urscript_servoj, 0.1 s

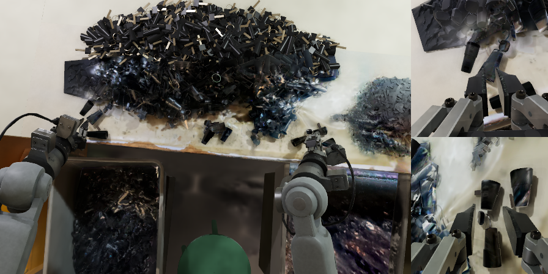R joints 17 67 -34 40 125 1 66, 838 -360 51, 56 -33 -76, -81 -40 -42, 32. L joints -51 -71 129 -45 -135 31 11, 823 315 72, 58 -2 -81, -21 -97 -13, 10. Camera 684 -36 947, 14 0 -99, 9 -100 1
servoj([0.3043, 1.1677, -0.5965, 0.6922, 2.1832, 0.0124, 1.1441]) # right
rq_move(174) # right
servoj([-0.8899, -1.2404, 2.2455, -0.7911, -2.3594, 0.5460, 0.1924]) # left
rq_move(228) # left

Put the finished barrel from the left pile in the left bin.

servoj([0.3141, 1.2219, -0.6046, 0.5562, 2.1748, -0.0226, 1.0748]) # right
rq_move(176) # right
servoj([-0.8241, -1.2550, 2.2897, -0.6948, -2.2146, 0.4798, 0.3903]) # left
rq_move(182) # left
